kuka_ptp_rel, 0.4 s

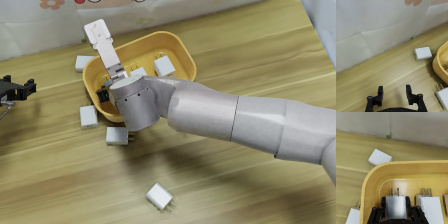R joints 57 6 -77 -71 100 27 -59, 552 40 45, 60 11 -79, 18 -98 0, 36. L joints -31 39 23 -88 -35 60 -15, 582 233 107, 63 -30 -72, -44 -90 0, 45. Camera 119 36 842, 39 -11 -92, -28 -96 0

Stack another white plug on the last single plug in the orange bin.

R: PTP_REL {A1 0.00, A2 0.29, A3 -0.13, A4 -0.27, A5 -0.14, A6 0.00, A7 0.42}
R: GRIP(51.4)
L: GRIP(45.2)
